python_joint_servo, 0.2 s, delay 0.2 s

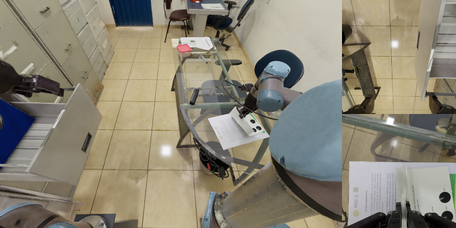R joints 64 -79 114 -126 -90 140, 511 -409 106, 1 0 -100, 26 -97 1, 9. L joints 71 -127 112 -101 -82 -16, 370 358 430, 47 -1 -88, 1 100 -1, 88. Camera 75 -4 732, 58 -1 -81, -1 -100 1
right.servo_j([1.110, -1.378, 1.994, -2.204, -1.570, 2.435])
right.gripper.move(0.009)
left.servo_j([1.246, -2.211, 1.948, -1.770, -1.437, -0.274])
left.gripper.move(0.088)

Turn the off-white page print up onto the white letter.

right.servo_j([1.161, -1.377, 2.054, -2.261, -1.571, 2.486])
right.gripper.move(0.000)
